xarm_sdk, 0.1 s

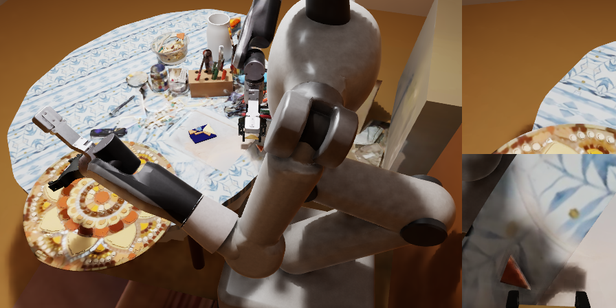R 158 -139 42, -4 17 -98, 98 19 -1, 45. L 563 227 184, 79 -11 -60, -14 -99 -1, 69. Camera 15 655 924, 17 -62 -77, -97 -26 0
right.set_servo_cartesian([158.4, -139.2, 42.3, -179.5, -10.2, 100.8])
right.set_gripper_position(547)
left.set_servo_cartesian([563.4, 226.8, 183.7, -179.4, -53.1, -8.5])
left.set_gripper_position(848)

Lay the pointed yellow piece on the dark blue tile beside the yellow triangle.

right.set_servo_cartesian([195.5, -136.0, 50.7, -180.5, -8.2, 106.4])
right.set_gripper_position(422)
left.set_gripper_position(850)
